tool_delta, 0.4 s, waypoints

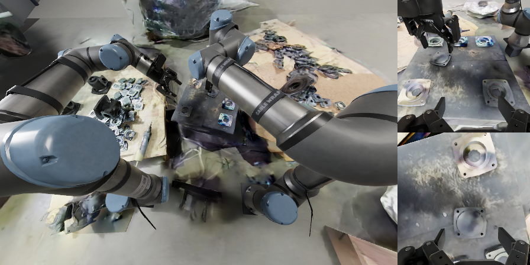R 70 517 501, 0 100 0, 53 0 85, 87. L -127 485 455, 72 67 -20, -26 0 -96, 88. Camera 567, -3 93 38, 100 3 0

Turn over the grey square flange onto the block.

R500500542500500500493 L500500500500500500500
